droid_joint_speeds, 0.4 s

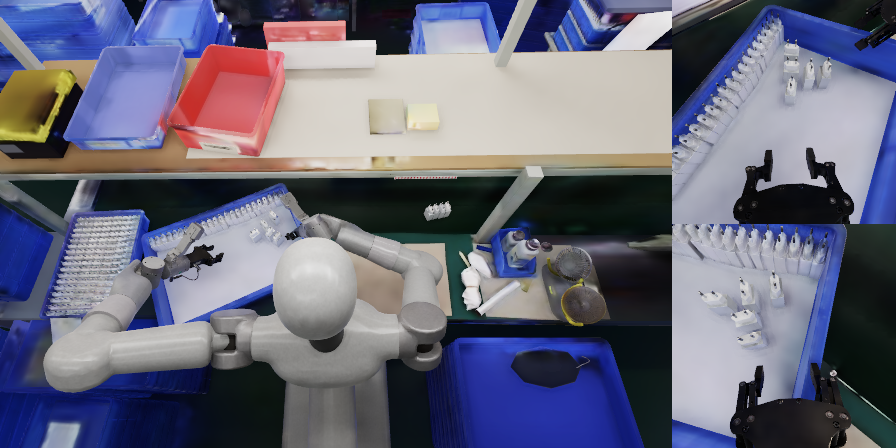R joints 54 9 -70 -90 98 52 -54, 447 137 115, 41 40 -82, 65 -76 -4, 57. L joints -24 111 64 -106 -75 -3 -29, 345 416 154, 57 -41 -71, -58 -81 0, 42. Camera -155 -43 1313, 46 2 -89, 0 -100 -2

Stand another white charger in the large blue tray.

[-0.31, 0.47, 0.34, -0.39, 0.30, -0.44, -0.61, 0.17, 0.00, 0.00, 0.00, 0.00, 0.00, 0.00, 0.00, 0.40]
